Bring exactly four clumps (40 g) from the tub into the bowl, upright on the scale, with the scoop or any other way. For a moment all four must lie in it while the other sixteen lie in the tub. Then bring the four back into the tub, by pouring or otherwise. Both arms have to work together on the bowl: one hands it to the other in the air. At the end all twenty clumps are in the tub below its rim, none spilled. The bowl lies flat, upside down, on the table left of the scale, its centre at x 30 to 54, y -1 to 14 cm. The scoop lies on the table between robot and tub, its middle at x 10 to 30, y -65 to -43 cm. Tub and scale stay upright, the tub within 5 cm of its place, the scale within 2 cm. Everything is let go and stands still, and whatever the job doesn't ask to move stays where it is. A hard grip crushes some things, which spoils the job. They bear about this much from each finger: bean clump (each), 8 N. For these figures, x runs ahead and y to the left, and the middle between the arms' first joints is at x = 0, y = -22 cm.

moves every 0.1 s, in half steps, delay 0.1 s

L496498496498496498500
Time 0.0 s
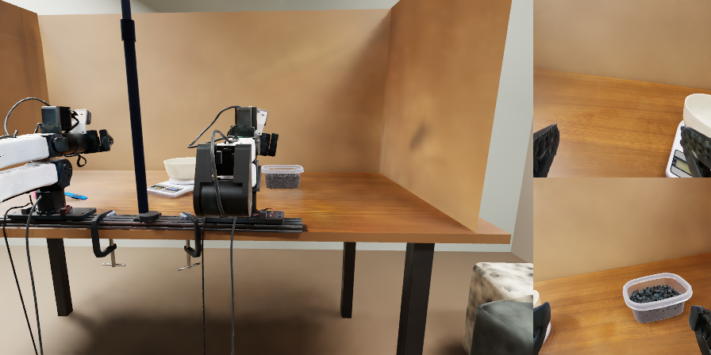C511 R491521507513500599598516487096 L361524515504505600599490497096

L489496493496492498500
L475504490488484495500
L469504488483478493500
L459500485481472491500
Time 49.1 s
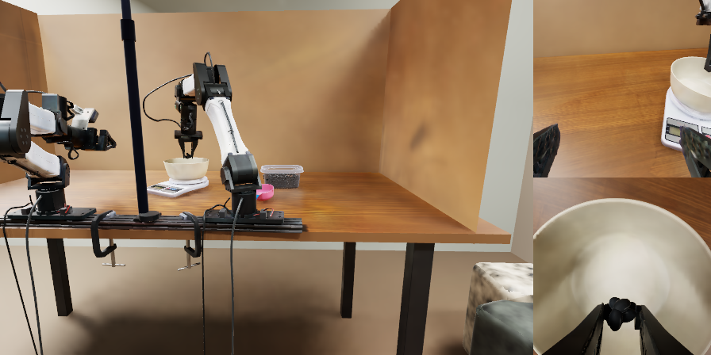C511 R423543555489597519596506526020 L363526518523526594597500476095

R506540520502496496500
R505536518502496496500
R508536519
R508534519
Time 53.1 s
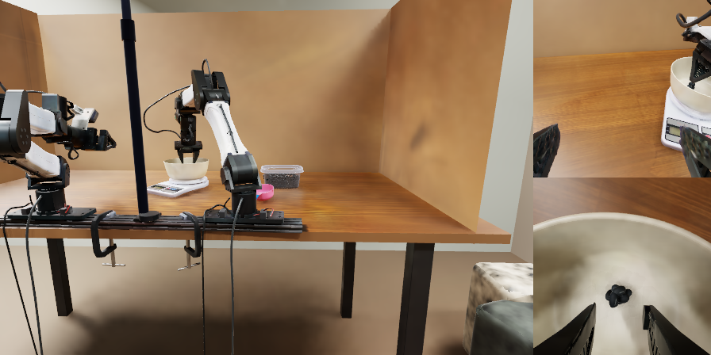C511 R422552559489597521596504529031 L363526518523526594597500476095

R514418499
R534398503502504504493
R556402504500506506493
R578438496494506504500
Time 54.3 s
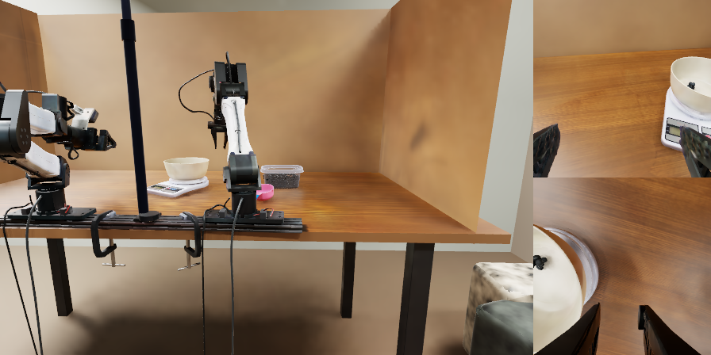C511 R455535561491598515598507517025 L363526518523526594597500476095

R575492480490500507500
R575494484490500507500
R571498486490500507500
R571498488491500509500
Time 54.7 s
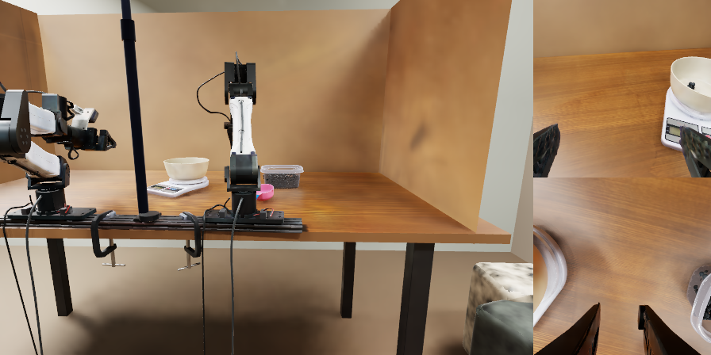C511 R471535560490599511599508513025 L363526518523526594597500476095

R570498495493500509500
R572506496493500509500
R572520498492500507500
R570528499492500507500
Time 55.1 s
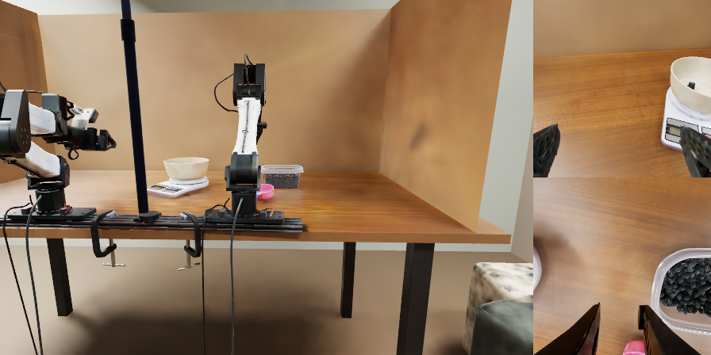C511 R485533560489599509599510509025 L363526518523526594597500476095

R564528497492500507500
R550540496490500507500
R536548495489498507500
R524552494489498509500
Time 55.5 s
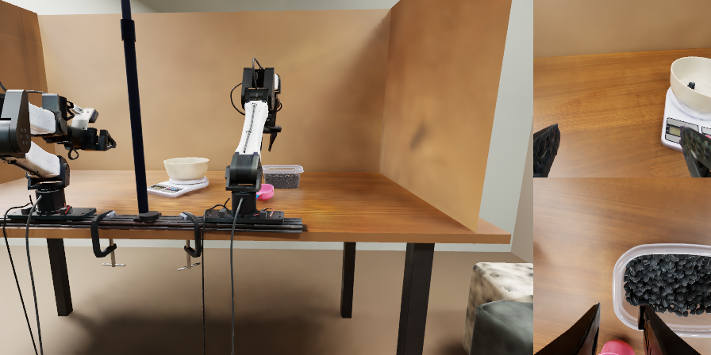C511 R498538560489599507599510505025 L363526518523526594597500476095

R514544495489496509500
R504538496493496509500
R496536496494496506500
R490536495494498506500
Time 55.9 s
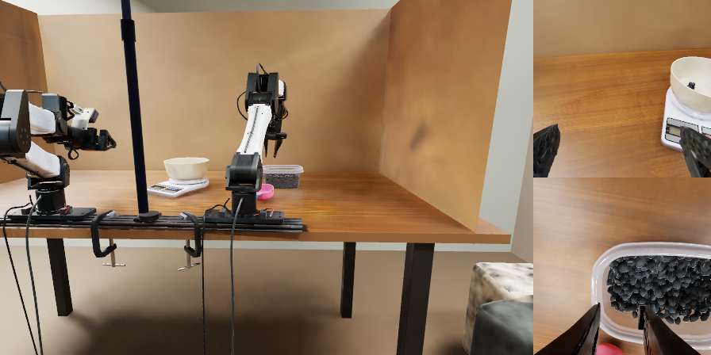C511 R502543560488599504599511505025 L363526518523526594597500476095

R487540487491498509500
R487536485491498509500
R487530487492498507500
R489530487492498507500
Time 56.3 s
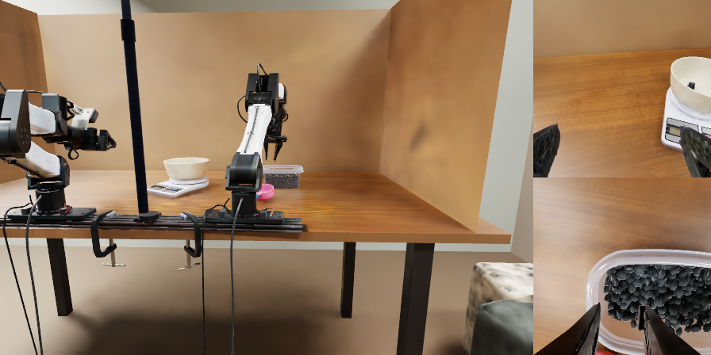C511 R502546560488599504599512506025 L363526518523526594597500476095

R489530487492498507500
R489528487492498507500
R489524487492500507500
R489520487492500507500
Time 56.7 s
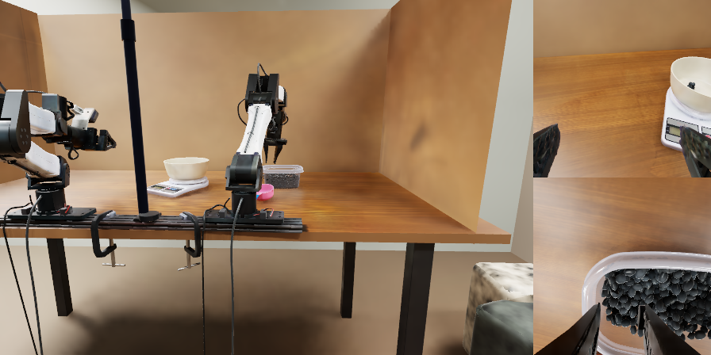C511 R502549560488599503599512506025 L363526518523526594597500476095

R489518487494500506500
R489518487494500506500
R489514487492500507500
R489508489494500506500
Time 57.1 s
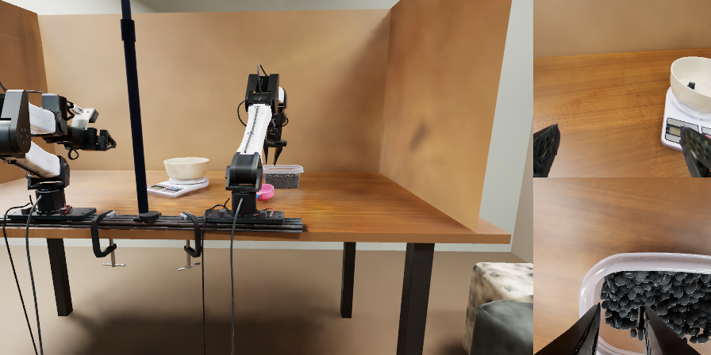C511 R502550560488599502599512506025 L363526518523526594597500476095

R489508491494500506500
R489508491494500506500
R489508491494500506500
R489508491496500506500
R489508491496500506500
R491508489494500506500
R491508489494500506500
R491508491494500504500
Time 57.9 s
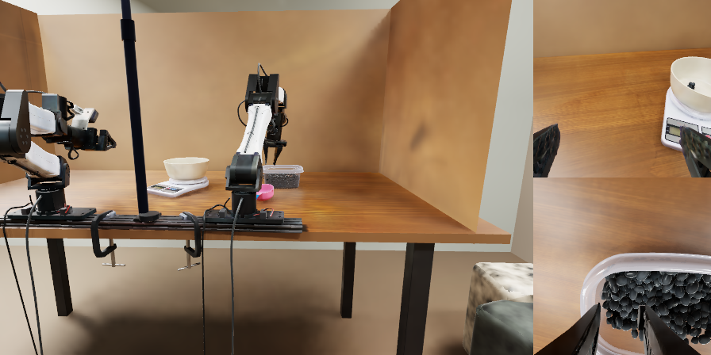C511 R502550560487599502599513506025 L363526518523526594597500476095

R491508493496500504500
R493508492
R493508490494500504500
R493508489494500504500
R493508492496500504500
R493508492
R491508491494500504500
R491508491494500504500
R493508490496500504500
R493508492
R491508489494500504500
R503510490494500500500
R515510489496500498500
R539514489497500492500
R553516488497500488500
R557516487495500486500
R547516486495500486500
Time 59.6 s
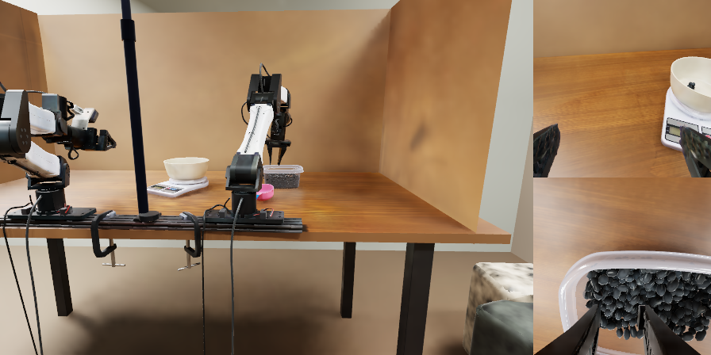C511 R507550560490599503599510505025 L363526518523526594597500476095

R537516489495498488500
R529516492495498490500
R525518490495498492500
R523518492496498494500
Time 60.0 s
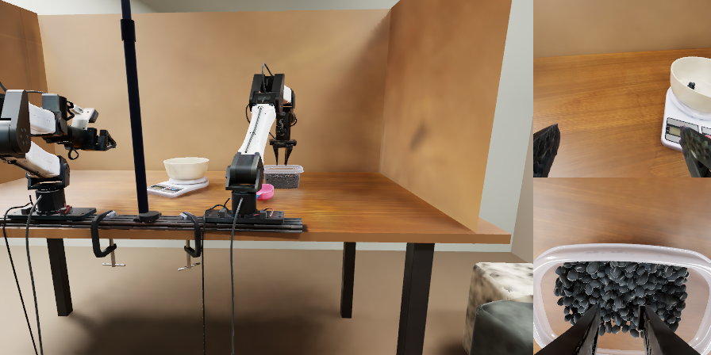C511 R513550559496600503600504505025 L363526518523526594597500476095

R519518490496498494500
R517518491496498496500
R517518491496500496500
R515520489494500496500
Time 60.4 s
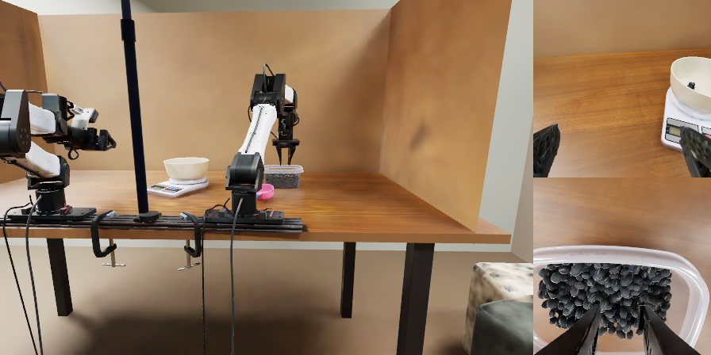C511 R517550559499600505600501505025 L363526518523526594597500476095

R509520487494500498500
R503520490494498498500
R501518490494498500500
R499518488494500500500
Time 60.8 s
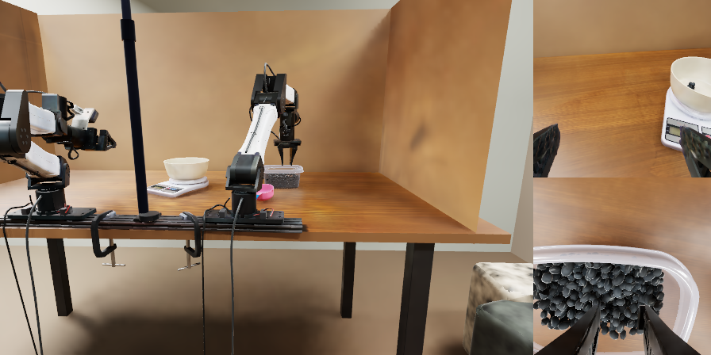C511 R518551559500600505600500505025 L363526518523526594597500476095

R499518490494500500500
R499518488494500500500
R499516490494500500500
R499516488494500500500
R499516490
R499516490494500500500
R499516490494500500500
R499516490494500500500
R499516490
R499516490
R499516490
R499514492
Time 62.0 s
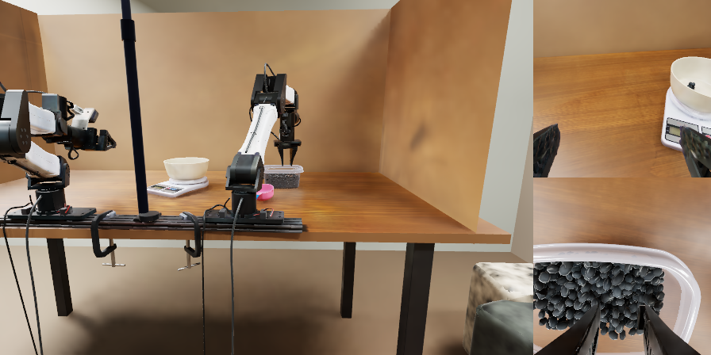C511 R518551559500600504600499505025 L363526518523526594597500476095

R500510496
R500508496
R500508496
R500508496
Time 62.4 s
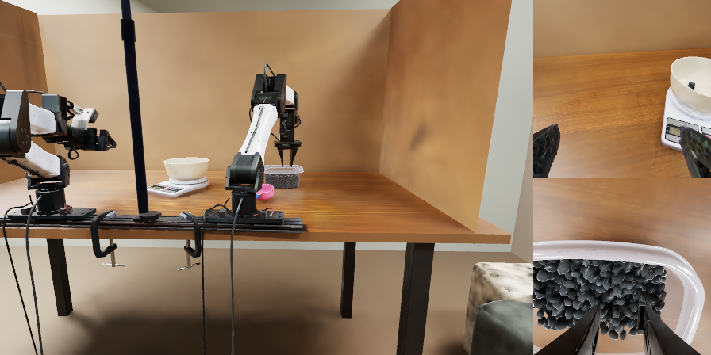C511 R518552558500600503600499505025 L363526518523526594597500476095

R500506498
R500504498
R500504498
R500504498
R500504498
R500510498
R502518498
R502520498
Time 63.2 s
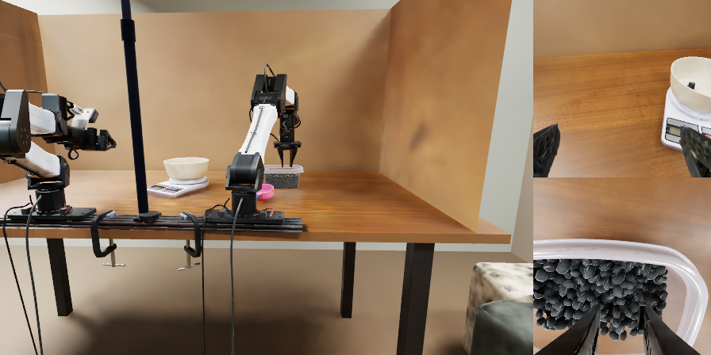C511 R518553558500600503600500505025 L363526518523526594597500476095

R502518498
R502516498
R502518498
R502518498
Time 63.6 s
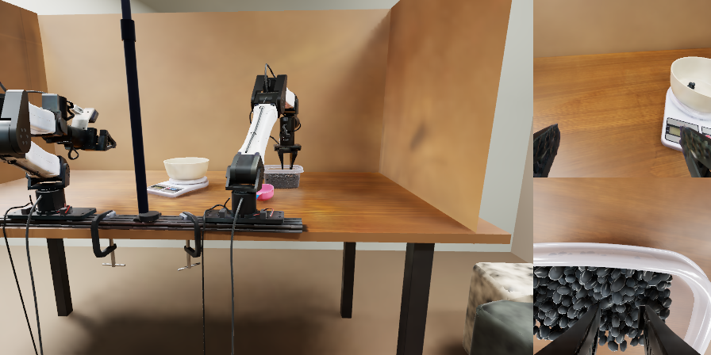C511 R518556558500600502600500505025 L363526518523526594597500476095

R502516498
R502514500
R502516500498498500500
R502518498
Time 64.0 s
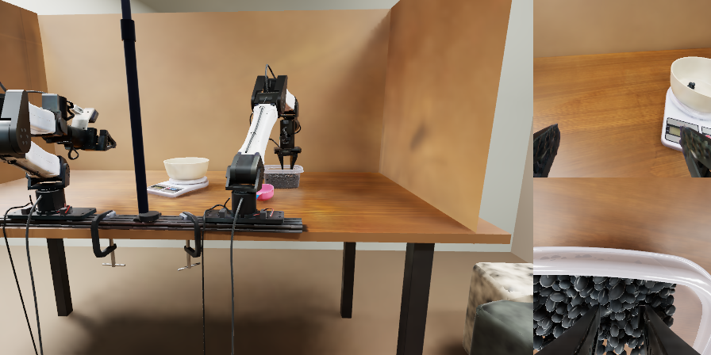C511 R518558558500600502600500505025 L363526518523526594597500476095

R502518500
R502520498
R502522498
R502526498
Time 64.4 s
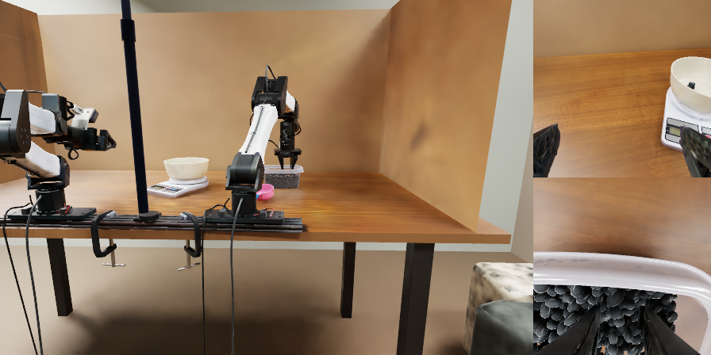C511 R519560558500600502600500506025 L363526518523526594597500476095

R502522498496500502500
R500524496
R500526498
R500526498
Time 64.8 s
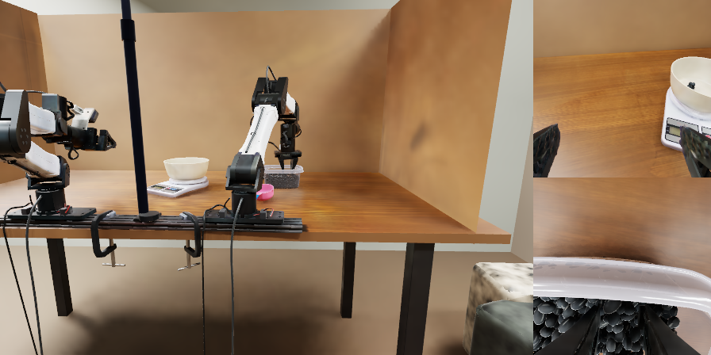C511 R519562558500600502600500506025 L363526518523526594597500476095

R498524498
R498524496
R496524494
R496524494
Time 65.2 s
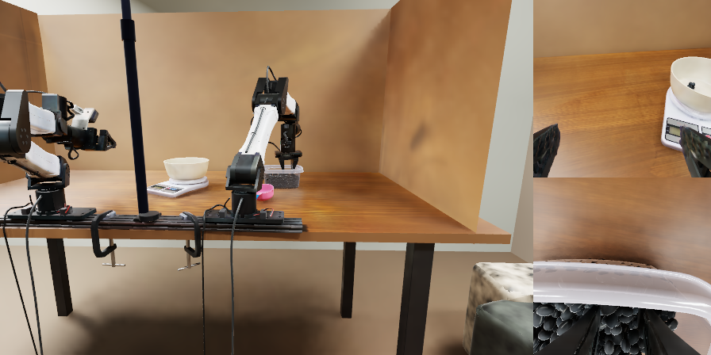C511 R519562558500600503600499506025 L363526518523526594597500476095

R496522494494500502500
R496522494494500502500
R496522494
R496522494
R494516494
R492510495
R492510495
R490506497
R488500497
R488496497
R490502499
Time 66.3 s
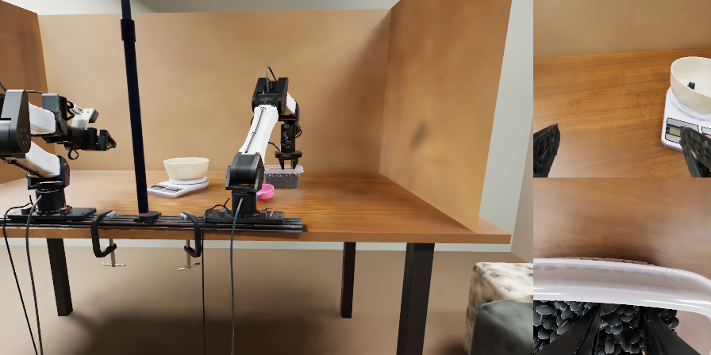C511 R519562558500600502600500506025 L363526518523526594597500476095

R490508503
R490514503
R490514501
R490520499
R490526499
R490524497
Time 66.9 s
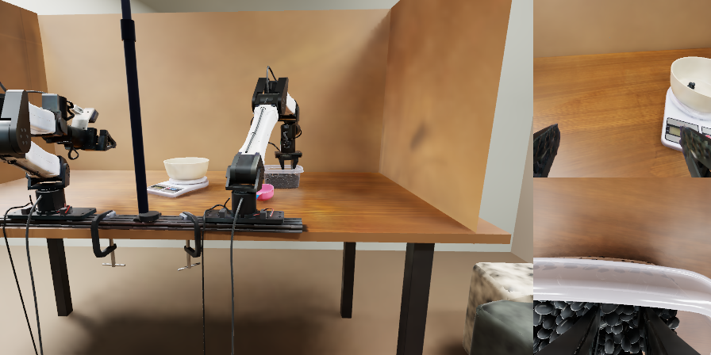C511 R519562558501600502600499506025 L363526518523526594597500476095

R488522495
R485520493496500504500
R484516497496500506500
R484512499
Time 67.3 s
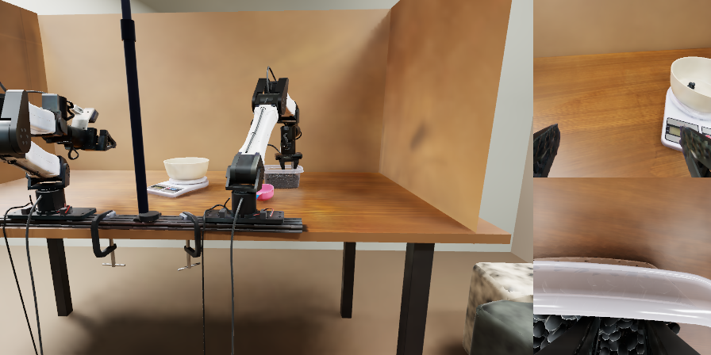C511 R520564557502600501600498506025 L363526518523526594597500476095

R486508501
R486504503
R486502503
R486502503
R486502503
R486502503
R486502503
R486502503
R486502503
R486502503
R486502503
R488502503
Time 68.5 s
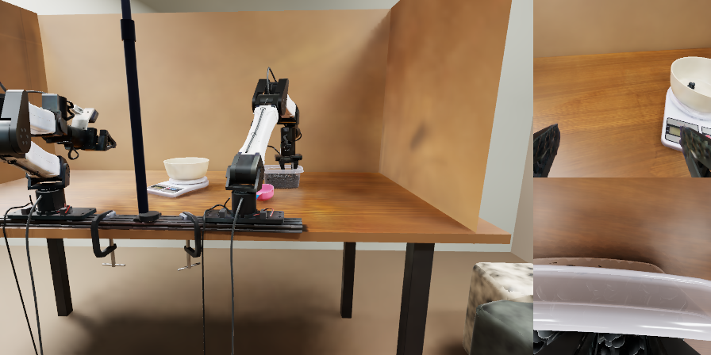C511 R520565557501600500600499506025 L363526518523526594597500476095

R490502505
R490502505
R490500505
R490500505
R490500505502500502495
R490500505502500502495
R490500501
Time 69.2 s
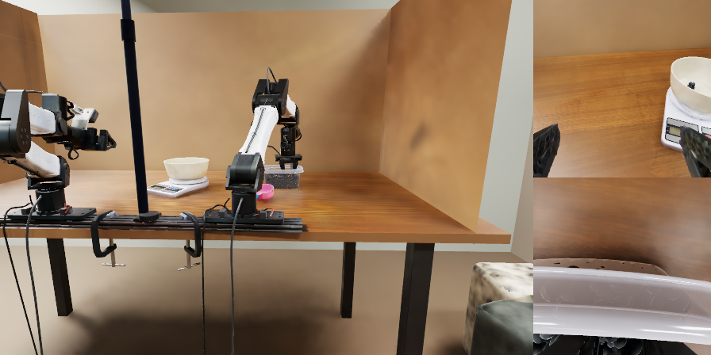C511 R519565557501600500600499506022 L363526518523526594597500476095

R492500501
R492500501
R492500501
R492500501
R492500501
R492500501
R492500501
R494500500
R496500500
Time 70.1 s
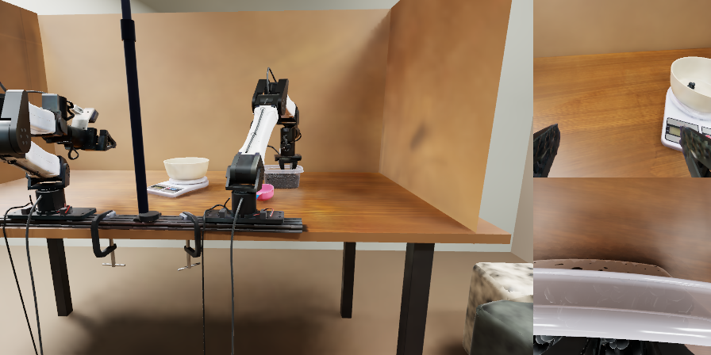C511 R519565557500600500600500506021 L363526518523526594597500476095

R496500500
R496500500
R496500500
R496500500
R496500500
hold
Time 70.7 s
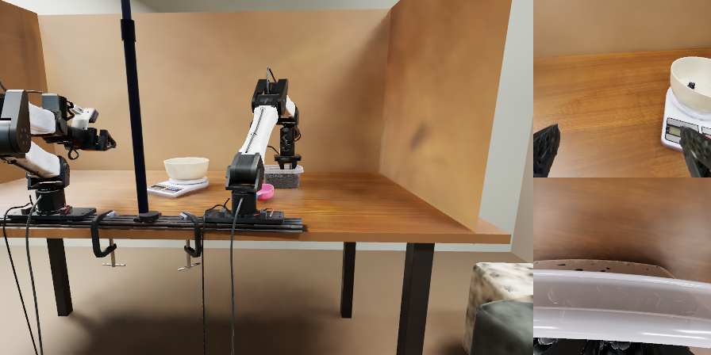C511 R519565557500600500600500506021 L363526518523526594597500476095

hold
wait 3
R502486504
R503476508502500500500
R503448510
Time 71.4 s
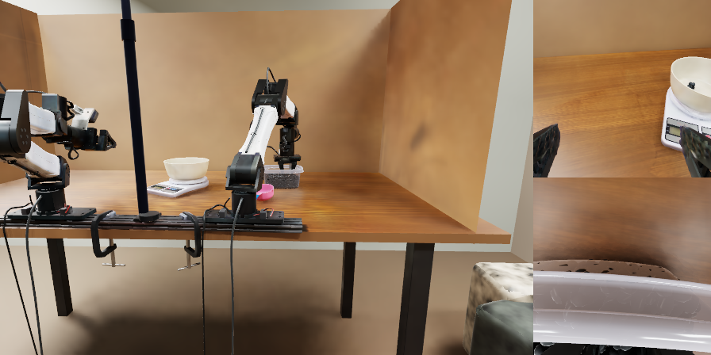C511 R518566557500600500600500506021 L363526518523526594597500476095

R505422512506500498500
R507412511508500495500
R511410511510500495500
R511424511508500495500
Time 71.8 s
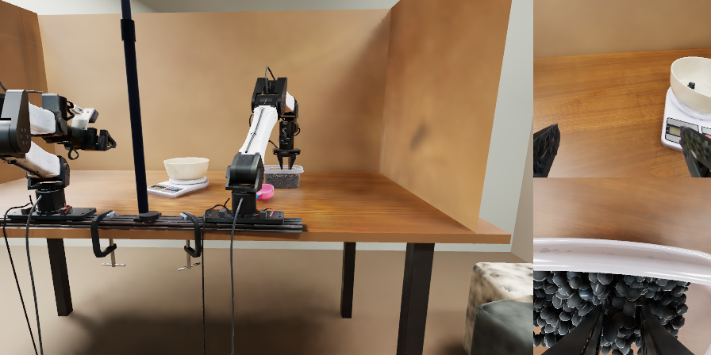C511 R517558556498600497600502506021 L363526518523526594597500476095

R511440511508500495500
R513460511508500495500
R513474507506500496500
R513474509506500496500
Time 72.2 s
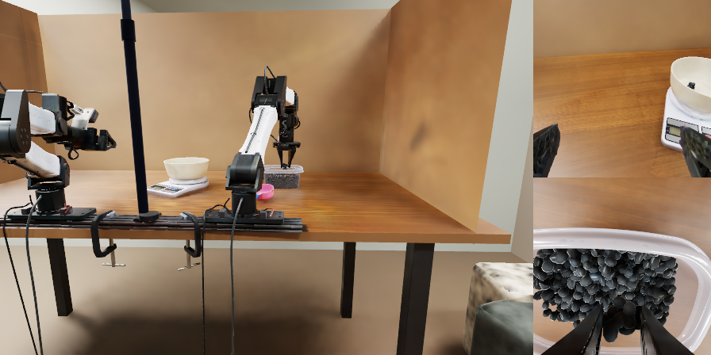C511 R517553556498600498600502506021 L363526518523526594597500476095

R513476509506500496500
R513476509508500493500
R513478509506500494500
R512478505504500496500
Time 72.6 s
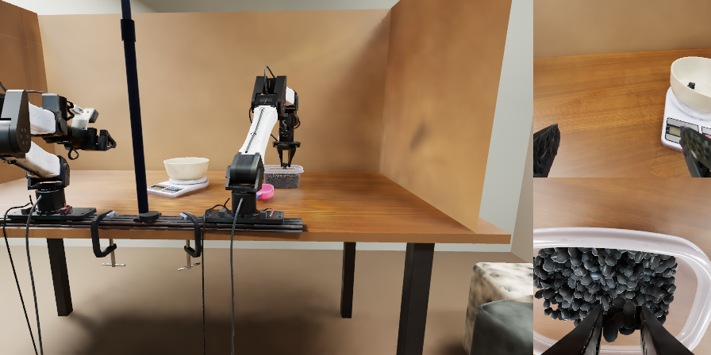C511 R517552556498600498600502506021 L363526518523526594597500476095

R512478505506500496500
R513478509506500494500
R512478505506500496500
R512478505506500496500
R510478505506500496500
R510478505504500496500
R512478505504500496500
R513478507506500494500
R513478509506500494500
R513478507506500496500
R512478505506500496500
R512478505506500496500
R512478505506500494500
R512478505504500494500
R512478505504500494500
R513478507506500494500
R513478509506500494500
R512478505506500496500
R506468506504500496500
R500456504504500496500
R482428505510500493500
R466410505513500493500
R446404502516498495500
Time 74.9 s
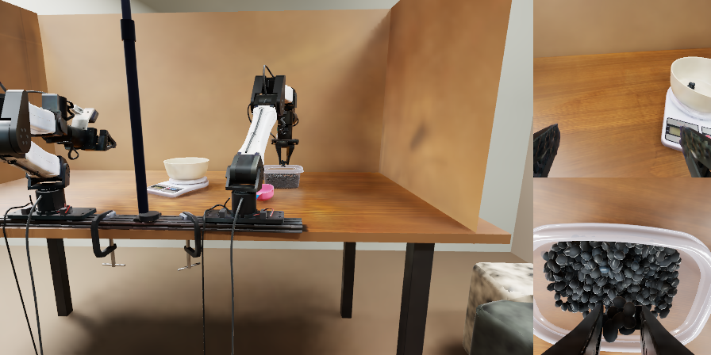C511 R514549556497600497600503507021 L363526518523526594597500476095

R438394505522498494500
R434396503522498496500
R429422496514498499500
R427450492508498499500
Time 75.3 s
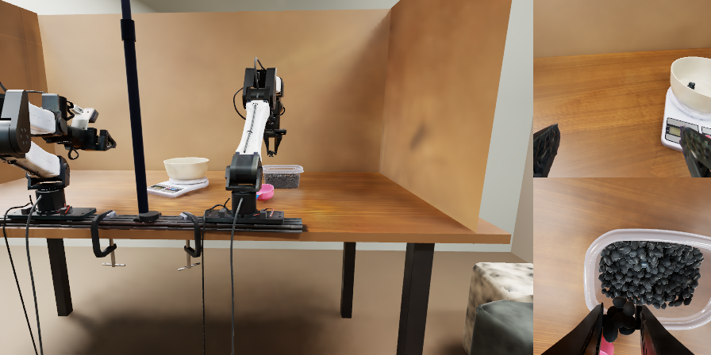C511 R502539557498600503599502511021 L363526518523526594597500476095

R425466490
R451468490
R451462494508500499500
R448458496512500499500
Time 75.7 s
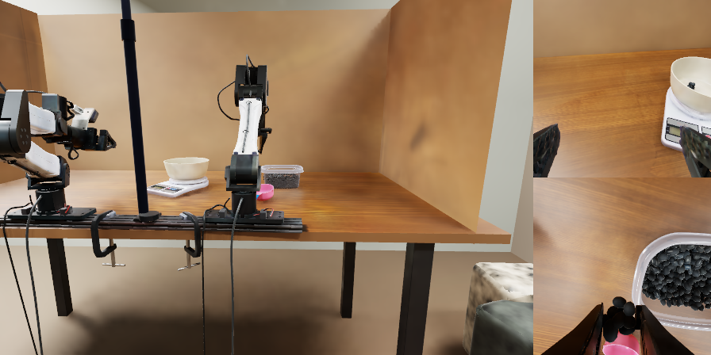C511 R488539555496600501599504514021 L363526518523526594597500476095

R434458497516498499500
R450458500516498499500
R448458498514500499500
R446462500514500499500
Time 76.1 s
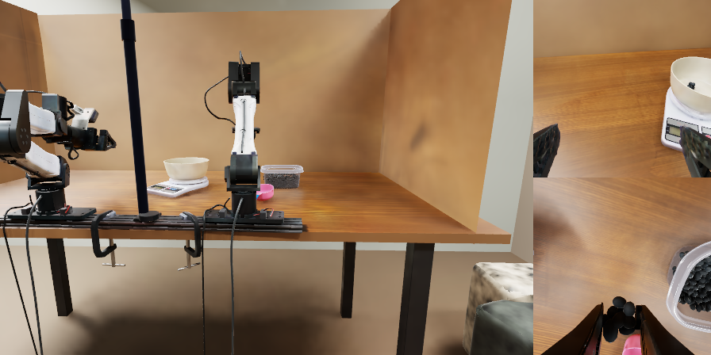C511 R477538555496600503598504517021 L363526518523526594597500476095

R434464499514500499500
R450462500514500499500
R452460502514500499500
R448460504516500499500
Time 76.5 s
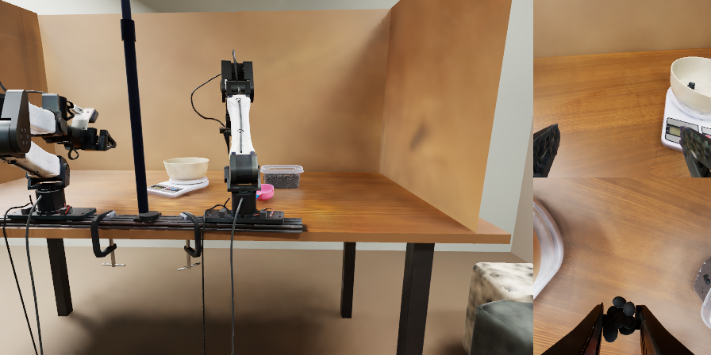C511 R465539554495600504598504520021 L363526518523526594597500476095

R436460507518500499500
R450462506516500497500
R452464508514500497500
R449468512514500499500
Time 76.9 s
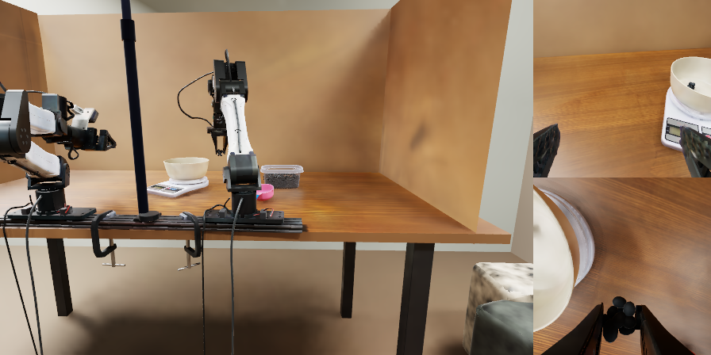C511 R453539553494600506597505524021 L363526518523526594597500476095

R437472519516500499500
R455476520514500499500
R455496520512500497500
R451512520510502495500
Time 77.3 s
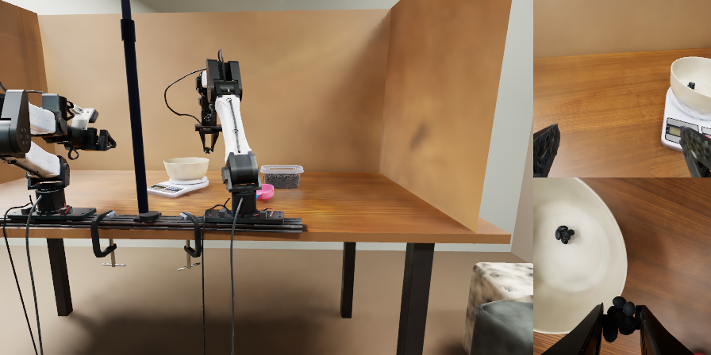C511 R443536552492599509596505527021 L363526518523526594597500476095

R449518520510502495500
R449530518510500495500
R466536521510502495500
R483542517506502494500
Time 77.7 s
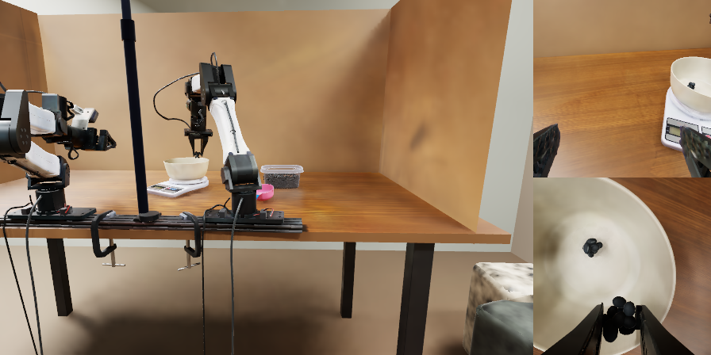C511 R432541553490599512595506529021 L363526518523526594597500476095

R499542510501504492500
R505542510499504492500
R507536511501504492500
R509534513503502492500
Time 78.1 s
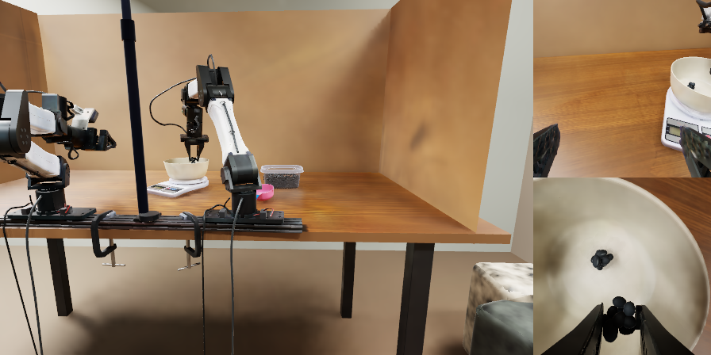C511 R429546554490599513596506529021 L363526518523526594597500476095

R509532511501502492500
R511528509501502492500
R509526511501502492500
R511520511503502492500
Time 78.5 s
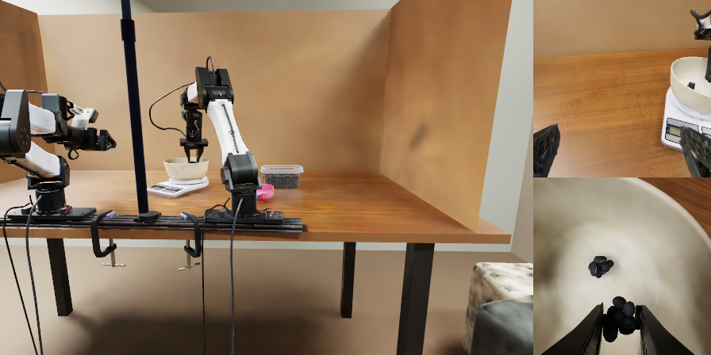C511 R428550554490599513596506529021 L363526518523526594597500476095

R509520515506502494500
R509518517506502494500
R511514515506502494500
R513510513504502494500
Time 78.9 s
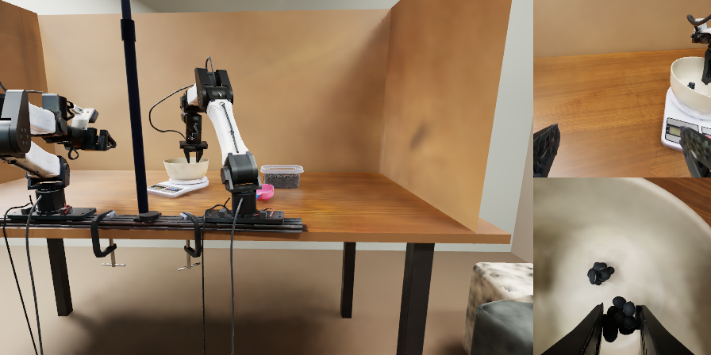C511 R427552555490598514595506529021 L363526518523526594597500476095

R515510509502502494500
R513508511502502494500
R513508511502502494500
R515508511504502494500
R513506511504502494500
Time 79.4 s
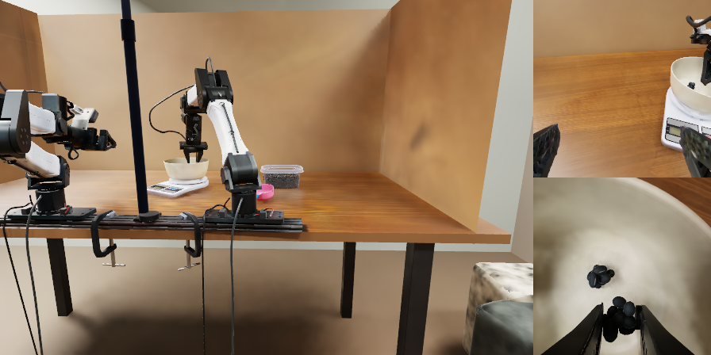C511 R427553556490598514595506529021 L363526518523526594597500476095

R515504509504502494500
R513502511504502494500
R513500511504502494500
R513500511504502494500
R513500511504502494500
R513500511504502494500
R513500511504502494500
R513500511504502494500
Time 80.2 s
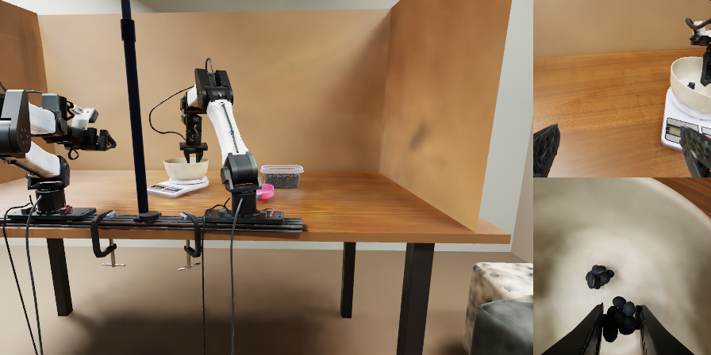C511 R427554555490599514595506529021 L363526518523526594597500476095

R513498511504502494500
R509498509
R507498510
R505496508
